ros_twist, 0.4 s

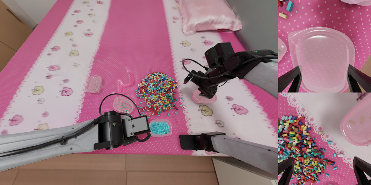R 271 -276 132, 18 1 -98, -64 -75 -12, 97. L 62 64 67, 5 -8 -100, -93 -37 -1, 74. Camera 54 14 552, 40 1 -92, 1 -100 0

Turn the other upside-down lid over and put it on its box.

right_twist: {linear: {x: 0.023, y: 0.107, z: 0.032}, angular: {x: 0.00, y: -0.25, z: 0.70}}
right_gripper: {position: 0.098}
left_twist: {linear: {x: 0.045, y: 0.025, z: 0.082}, angular: {x: -0.22, y: 0.07, z: 0.70}}
left_gripper: {position: 0.070}
